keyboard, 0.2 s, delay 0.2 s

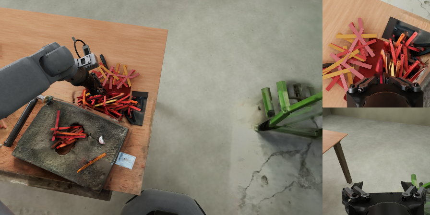R 505 628 50, -17 59 79, 98 0 21, 90. L -227 837 389, 27 96 8, 31 0 -95, 8. Camera 876, 0 93 36, 100 0 0

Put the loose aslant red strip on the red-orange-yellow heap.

L> d1 f3 w4 x8
